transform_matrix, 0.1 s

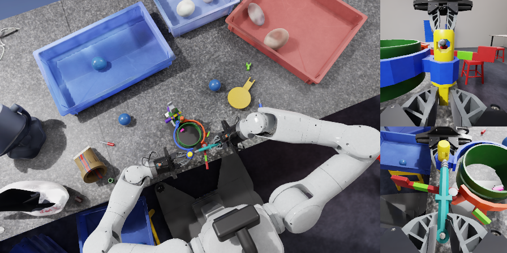R 314 -111 182, 6 62 -79, 100 -8 2, 13. L 324 21 119, -7 -99 -14, -100 7 -2, 11. Camera 191 77 1257, 22 -10 -97, -41 -91 0
right matrix: 0.052 0.997 0.062 0.314 0.784 -0.079 0.615 -0.111 0.618 0.017 -0.786 0.182; gripper: 0.013
left matrix: -0.033 -0.997 -0.069 0.324 -0.141 0.073 -0.987 0.021 0.990 -0.022 -0.143 0.119; gripper: 0.011

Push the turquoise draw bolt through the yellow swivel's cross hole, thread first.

right matrix: 0.051 0.997 0.062 0.315 0.785 -0.078 0.615 -0.109 0.618 0.018 -0.786 0.182; gripper: 0.000
left gripper: 0.000
